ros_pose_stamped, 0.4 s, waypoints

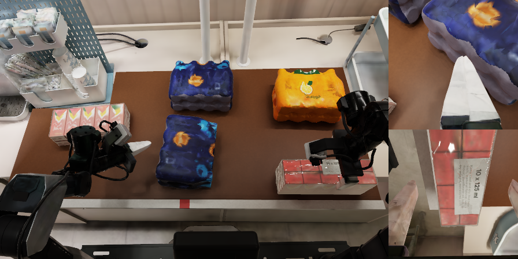R 246 -330 172, 0 0 -100, 100 -3 0, 97. L 334 181 167, 51 -72 -47, -81 -58 0, 0. Camera -23 3 908, 47 4 -88, -1 -100 -6
right_pose: {position: {x: 0.2456, y: -0.3298, z: 0.1721}, orientation: {x: -0.719, y: -0.695, z: 0.000, w: 0.001}}
right_gripper: {position: 0.0968}
left_pose: {position: {x: 0.3339, y: 0.1810, z: 0.1670}, orientation: {x: 0.762, y: -0.393, z: 0.458, w: 0.235}}
left_gripper: {position: 0.0000}

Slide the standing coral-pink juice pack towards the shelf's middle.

right_pose: {position: {x: 0.2450, y: -0.3284, z: 0.0991}, orientation: {x: -0.716, y: -0.698, z: 0.001, w: 0.002}}
right_gripper: {position: 0.0979}
left_pose: {position: {x: 0.3332, y: 0.1808, z: 0.1664}, orientation: {x: 0.762, y: -0.395, z: 0.456, w: 0.235}}
